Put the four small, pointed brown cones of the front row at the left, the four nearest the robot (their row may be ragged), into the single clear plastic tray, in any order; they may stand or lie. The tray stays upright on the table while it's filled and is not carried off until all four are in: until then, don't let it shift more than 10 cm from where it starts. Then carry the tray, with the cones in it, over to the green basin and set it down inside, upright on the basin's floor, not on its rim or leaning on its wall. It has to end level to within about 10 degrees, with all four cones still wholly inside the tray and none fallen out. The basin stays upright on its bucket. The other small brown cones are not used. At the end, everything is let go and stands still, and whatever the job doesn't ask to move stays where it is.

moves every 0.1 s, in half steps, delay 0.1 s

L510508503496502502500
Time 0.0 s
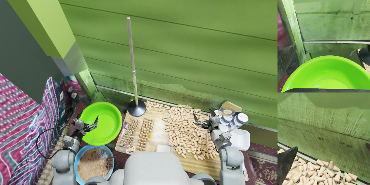C561 R595736356473525593596498529102e611748199 L428738347523526594597503475102e422749193

L522514504490502505500
L543526506483504510487e437464512
L559532508479508512487e416454527
L573546503471512515478
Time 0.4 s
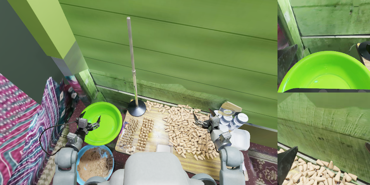C561 R595736356473525593596498529102e611748199 L434743348523538590596506473092e410741197

L576550500469512515485
L575556488466516520479e348336590
L568558481466516520485e377340611
L560554476468516519479
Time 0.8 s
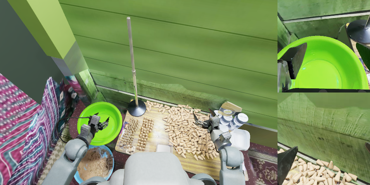C561 R595736356473525593596498529102e611748199 L448753347524560576593509464067e386716213

L556554472468516517485
L549550469470516517480
L541550466470516517486
L534550458470518517480
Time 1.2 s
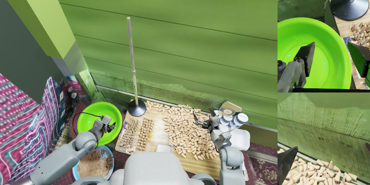C561 R595736356473525593596498529102e611748199 L460763339525579557587508451044e376688239

L526548457470518517486e522374616
L525550449470518517483
L525546447472518517489
L524546437471518515493
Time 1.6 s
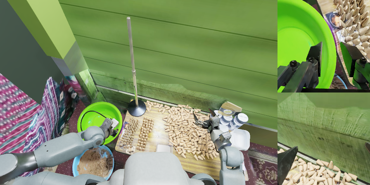C561 R595736356473525593596498529102e611748199 L465773329520592535579506439023e382664262

L520546436471520515500e566414596
L514542436475520515500e573416589
L502536443479516514500
L504526455483510510500
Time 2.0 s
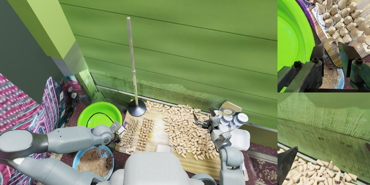C561 R595736356473525593596498529102e611748199 L468781316514598515570501428021e393650278

L503518470487508507500e553460545
L503508488494506503500e541464528
L494504499
hold
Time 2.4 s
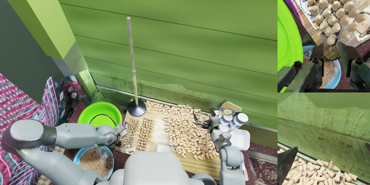C561 R595736356473525593596498529102e611748199 L469783312512599509566499425021e399646285

hold
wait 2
L500512496
L499524488
L499536486e534494539
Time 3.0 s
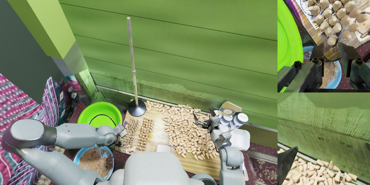C561 R595736356473525593596498529102e611748199 L468785312512599510567499425021e401646287

L499542488e543494548
L493538493
L496530496
L498516500
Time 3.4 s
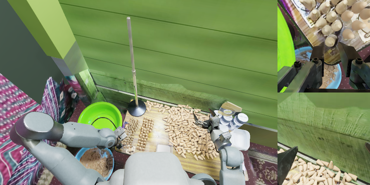C561 R595736356473525593596498529102e611748199 L469792310512599509567499425021e405646293

L500506500e515494513
L500502500500498502486e519488510
L498502498500498502486
L498502500500500500492
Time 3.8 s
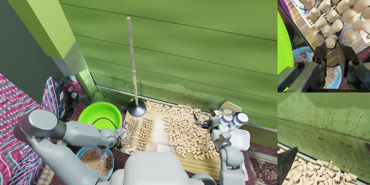C561 R595736356473525593596498529102e611748199 L469793311512599510567499426009e407646295

hold
hold
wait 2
L500484498
L500470498
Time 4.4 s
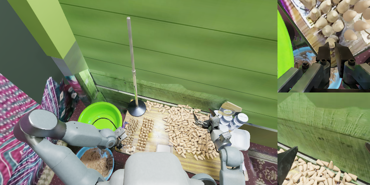C561 R595736356473525593596498529102e611748199 L468792310511599509567499426009e407644292

L504438502
L506414499
L549416503e541426466
L591432501506502497500e577432508
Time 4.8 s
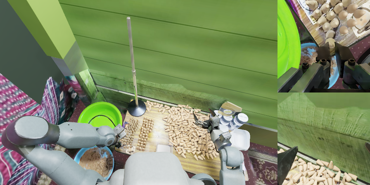C561 R595736356473525593596498529102e611748199 L471778310512599508569498427009e410636288

L617458500508506497500
L628480495506504495500
L636490492504504496500
L636490496504504496500
